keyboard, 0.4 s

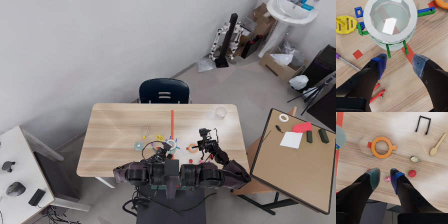R 220 1154 449, -9 91 41, 97 0 22, 14. L 1 1254 427, 36 77 52, 82 0 -57, 37. Camera 1337, 0 86 51, 100 0 0

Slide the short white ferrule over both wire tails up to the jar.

L> a26 r22 s10 k2 e2 j2 x16
